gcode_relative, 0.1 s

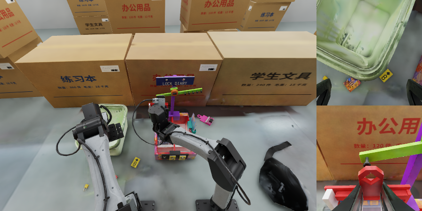R 455 70 269, 98 -2 -18, -2 -100 -1, 26. L 248 311 273, 41 17 -89, 38 -92 0, 97. Camera -71 69 822, 68 1 -73, -1 -100 -2

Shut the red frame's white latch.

T1 G91 G1 X2.8 Y-0.3 Z0.3 A0.0 B0.0 C0.0 S14.0
T2 G91 G1 X0.0 Y0.0 Z0.0 A0.0 B0.0 C0.0 S97.9
